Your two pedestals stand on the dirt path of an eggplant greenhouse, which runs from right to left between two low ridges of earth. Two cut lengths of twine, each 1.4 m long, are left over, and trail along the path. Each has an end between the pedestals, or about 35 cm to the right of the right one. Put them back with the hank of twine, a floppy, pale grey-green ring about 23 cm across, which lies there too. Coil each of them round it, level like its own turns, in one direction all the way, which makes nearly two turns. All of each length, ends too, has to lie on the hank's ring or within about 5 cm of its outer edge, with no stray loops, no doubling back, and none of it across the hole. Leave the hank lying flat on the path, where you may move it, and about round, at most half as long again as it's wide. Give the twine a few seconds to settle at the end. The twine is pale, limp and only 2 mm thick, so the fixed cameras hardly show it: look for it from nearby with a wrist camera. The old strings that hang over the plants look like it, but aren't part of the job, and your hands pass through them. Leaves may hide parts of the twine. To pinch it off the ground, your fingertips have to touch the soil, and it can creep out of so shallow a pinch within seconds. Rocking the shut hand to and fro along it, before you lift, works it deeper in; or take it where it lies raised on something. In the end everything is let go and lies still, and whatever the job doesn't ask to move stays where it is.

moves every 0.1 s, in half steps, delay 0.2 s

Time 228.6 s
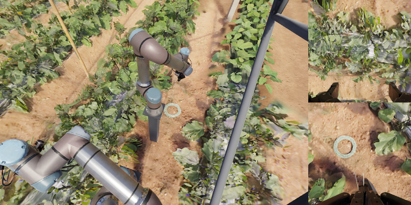C556 R561770498496599488547491412002 L360679296457589515470501405088

R528530485
R532530488
R533530491499504498498
R536532493
R536532494499506498498
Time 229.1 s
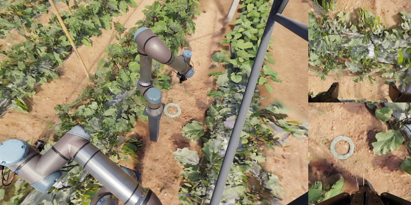C556 R566775495495599486544490411002 L360679296457589515470501405088

R538534494
R538532494
R536532493498506501498
R532528494
R530528495
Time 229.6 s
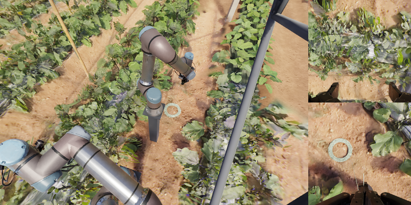C556 R571779494496599486542489410002 L360679296457589515470501405088

R529526497
R528524500500504500498
R526522501
R523520499
R520518501
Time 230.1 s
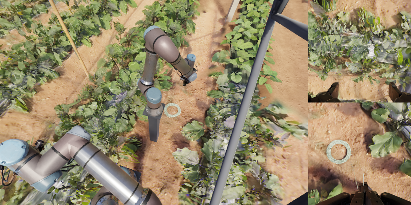C556 R576783494496599486540489409002 L360679296457589515470501405088

R518518502
R516516502
R515514501500502500498
R513514501
R513512499
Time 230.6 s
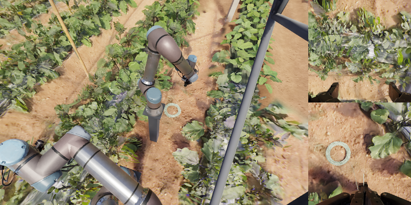C556 R579786494496599486539489409002 L360679296457589515470501405088

R511512500
R511510500
R509510501
R509508501500502500498
R507508502
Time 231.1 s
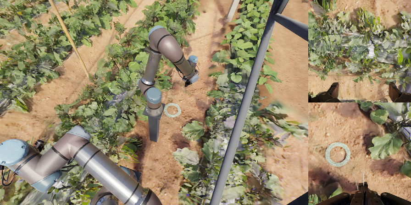C556 R581787494496599486538489408002 L360679296457589515470501405088

R506508500
R506508500
R506508500
R506508500
R507508502
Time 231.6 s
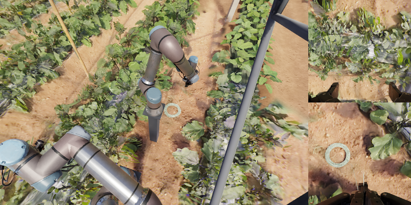C556 R582788494496599486538489408002 L360679296457589515470501405088

R507508502
R507508502
R506508500499502498498
R506506500
R504504499
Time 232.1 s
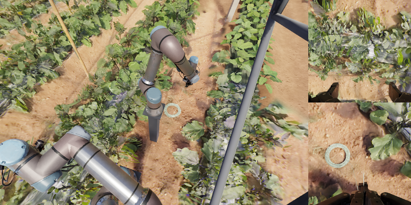C556 R583789494496599487538489408002 L360679296457589515470501405088

R502504499
hold
hold
hold
hold
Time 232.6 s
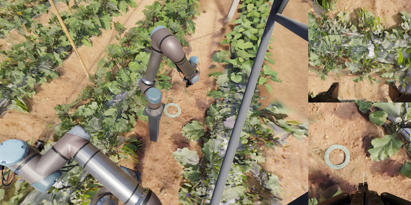C556 R583789494497599486537489408002 L360679296457589515470501405088

hold
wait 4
R510506503
R517514506
R527522509502502499498
R534526510
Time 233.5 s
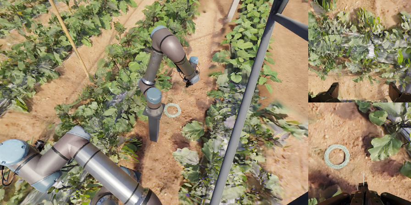C556 R583790494496599486537488408002 L360679296457589515470501405088

R539528511504504499498
R539530513
R539530513503506497498
R534524510
R533524513
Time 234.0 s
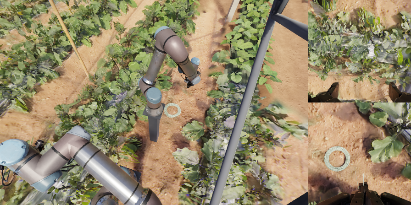C556 R588794496496599487536489407002 L360679296457589515470501405088

R531526514
R533528517501504497498
R535530519
R536530520503504497498
R536530520503504497498
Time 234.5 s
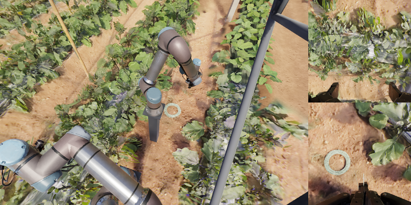C556 R592798498497599488534489406002 L360679296457589515470501405088

R535530523503504497498
R529524519
R527524520
R526526522503504497498
R527528524
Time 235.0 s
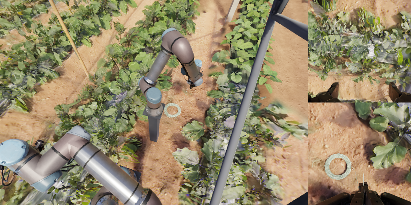C556 R597802501498599489532490406002 L360679296457589515470501405088

R528528528503504497498
R531530529
R531530529503504497498
R531530529
R524524523
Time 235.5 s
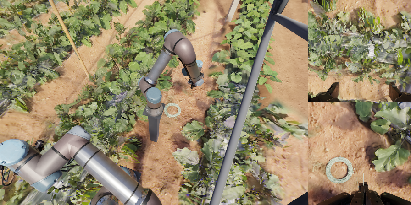C556 R601806504499599490530491405002 L360679296457589515470501405088

R523524525503504497498
R521526526
R520528531
R521530533503504497498
R522530534503504497498
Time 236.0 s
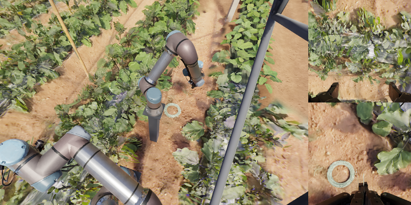C556 R604811508501600491528491405002 L360679296457589515470501405088

R522530534505504496498
R522530534505504496498
R517524528
R515524528
R514526531
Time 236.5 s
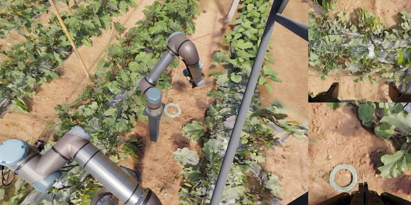C556 R607815513502600493526492404002 L360679296457589515470501405088

R513528534504502499498
R514530535
R514530537503504497498
R513530538503504497498
R513530538503504497498
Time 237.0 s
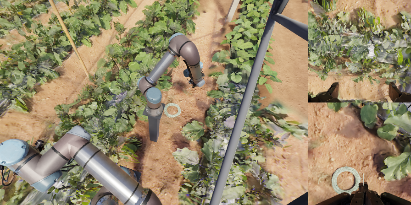C556 R609819517503600494525494404002 L360679296457589515470501405088

R510524531
R508524531
R508526531503502497498
R507528534
R506530536503504497498
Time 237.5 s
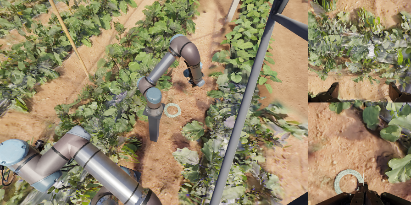C556 R610823522504600495524494403002 L360679296457589515470501405088

R504530539503504497498
R504530539503504497498
R505530541503504497498
R504524533
R502524532
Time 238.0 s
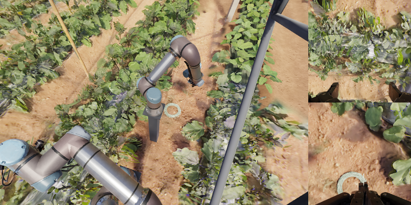C556 R611828527505600496522495403002 L360679296457589515470501405088

R500526532504502499498
R496528534
R495530536504502499498
R496530538503504497498
R496532538503504497498
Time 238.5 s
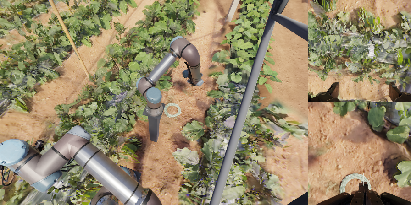C556 R611832532506600498521496402002 L360679296457589515470501405088

R496532538503504497498
R497524531
R495524530
R493524531503502497498
R489528532
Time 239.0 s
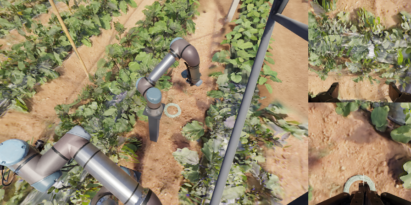C556 R610837538508600499519497402002 L360679296457589515470501405088

R488530535
R488532535504502499498
R488532535504504499498
R488532535
R489524528
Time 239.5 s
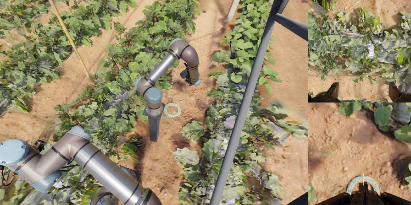C556 R608841542509600500519498402002 L360679296457589515470501405088

R487524528503502497498
R485526527
R483528528503502497498
R481530529
R479530530503504497498
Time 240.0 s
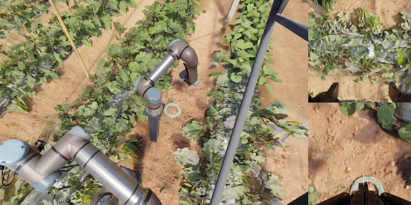C556 R606845547509600501517500401002 L360679296457589515470501405088

R479532530
R478532532
R484526525
R482524524502502499498
R481526522
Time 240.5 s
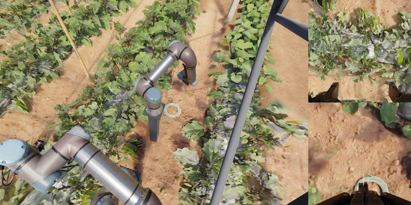C556 R602849551511599502516501401002 L360679296457589515470501405088

R476528522502504499498
R475530523
R473530523503504497498
R473532523
R473532523
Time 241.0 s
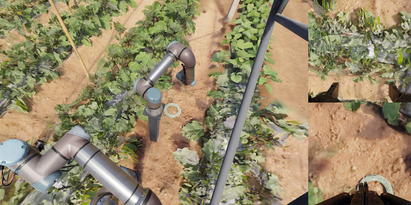C556 R599854554511599503515501401002 L360679296457589515470501405088

R479526519
R477526518502502499498
R476526516
R472528517502504499498
R470530516
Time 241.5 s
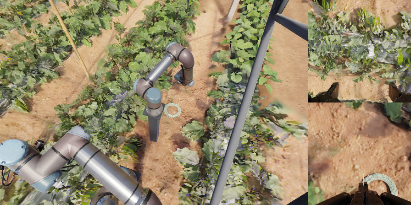C556 R595858557512599504513502401002 L360679296457589515470501405088

R468530517
R468532517501504497498
R468532517
R475526514
R475526512
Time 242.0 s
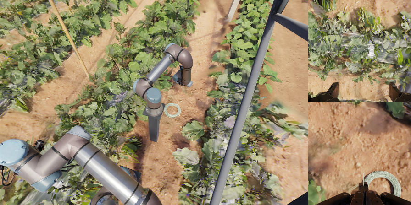C556 R590862559513599504512503401002 L360679296457589515470501405088

R473526508501502497498
R469528508
R467530509503504497498
R466532507
R464532507
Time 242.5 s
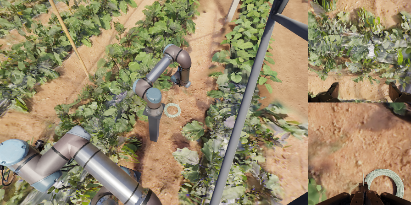C556 R586867561514599504511503401002 L360679296457589515470501405088

R464532507
R472526505
R472526505
R471526503502502499498
R468528502
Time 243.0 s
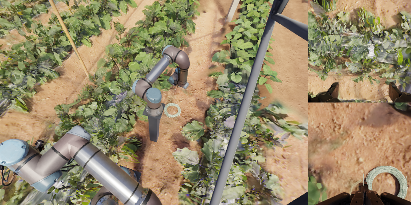C556 R580871562515599505510504401002 L360679296457589515470501405088

R468530500502504499498
R465532499
R464532497501504497498
R463534497
R469526497
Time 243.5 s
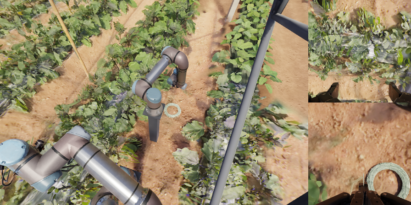C556 R576875562515599506508504400002 L360679296457589515470501405088

R470526495
R469528493499504498498
R469530491
R466532490
R466532490
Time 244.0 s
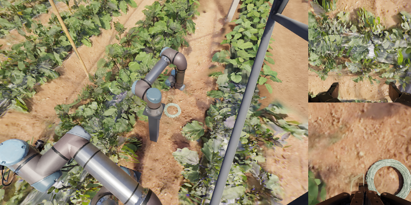C556 R571880561516599506507504400002 L360679296457589515470501405088

R466532490500504500498
R465532488
R470528490
R472528487501502497498
R473528485
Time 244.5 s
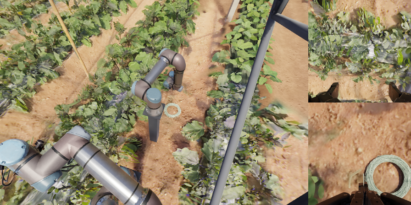C556 R566884560516599505505504400002 L360679296457589515470501405088

R472530483501504497498
R469530482
R469532482
R469532480
R469532480499504498498
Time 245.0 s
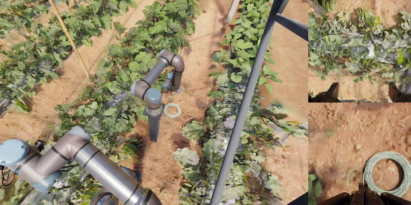C556 R561889558517598505504505400002 L360679296457589515470501405088

R475528484
R476528482
R475528480
R476530477499504498498
R473530476
